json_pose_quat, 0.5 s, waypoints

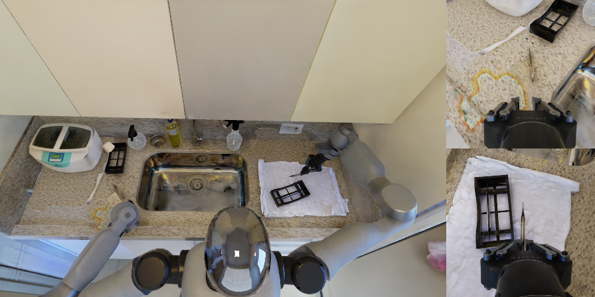R 483 -374 69, -8 35 -93, 97 24 1, 8. L 301 481 51, 42 37 -83, 66 -76 0, 25. Camera -113 41 1183, 55 -1 -83, 1 -100 2
{"right": {"position": [0.483, -0.374, 0.069], "rotation": [0.142, -0.606, -0.774, -0.116], "gripper": 0.008}, "left": {"position": [0.301, 0.481, 0.051], "rotation": [0.103, -0.896, -0.335, -0.275], "gripper": 0.025}}

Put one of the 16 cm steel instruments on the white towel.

{"right": {"position": [0.515, -0.404, 0.048], "rotation": [0.137, -0.630, -0.755, -0.118], "gripper": 0.000}, "left": {"gripper": 0.024}}
